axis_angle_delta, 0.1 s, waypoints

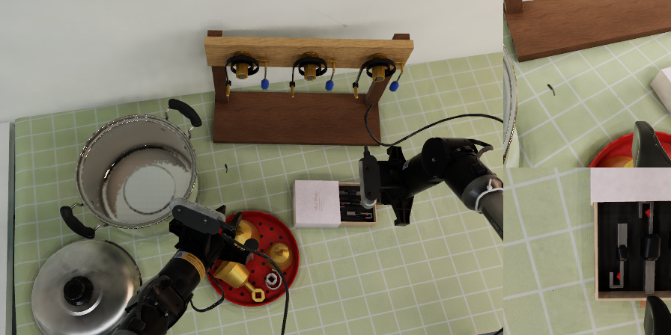R 322 -208 82, 4 24 -97, 99 -16 0, 14. L 310 80 148, 64 -53 -56, -55 -82 15, 24. Camera 95 74 987, 33 -5 -94, -15 -99 0

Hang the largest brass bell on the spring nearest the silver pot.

right rotation: 0.29 -0.81 -0.51 0.4; gripper: 1.4
left position: -2.3 1.9 -2.1; rotation: 0.17 -0.48 -0.86 12.4; gripper: 2.4
